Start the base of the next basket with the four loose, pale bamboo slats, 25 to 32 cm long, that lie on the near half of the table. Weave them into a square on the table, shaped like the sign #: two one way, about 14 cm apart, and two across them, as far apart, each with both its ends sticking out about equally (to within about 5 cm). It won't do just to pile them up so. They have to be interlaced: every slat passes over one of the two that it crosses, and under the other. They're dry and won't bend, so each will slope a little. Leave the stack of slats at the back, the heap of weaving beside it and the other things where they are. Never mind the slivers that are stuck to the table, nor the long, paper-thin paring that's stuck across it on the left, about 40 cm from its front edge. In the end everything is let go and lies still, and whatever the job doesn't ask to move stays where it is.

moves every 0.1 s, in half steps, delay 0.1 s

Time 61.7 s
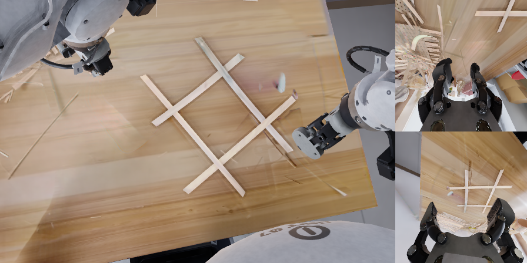C576 R584675283502600498425500434120e623544270 L481677305501600498564497424040e436583250

done
